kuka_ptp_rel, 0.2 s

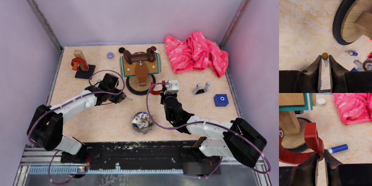R joints 48 69 22 35 44 8, 305 -139 149, 98 6 -16, 6 -100 -1, 12. L joints -32 85 52 -24 -5 -89, 303 91 86, 50 -21 -84, 71 -46 54, 11. Camera -161 -26 951, 49 2 -87, 0 -100 -3

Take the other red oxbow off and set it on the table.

R: PTP_REL {A1 -6.23, A2 -1.28, A3 8.85, A4 -24.56, A5 -7.98, A6 -0.13}
R: GRIP(0.0)
L: PTP_REL {A1 2.14, A2 8.31, A3 7.57, A4 -12.11, A5 6.21, A6 4.38}
L: GRIP(0.0)
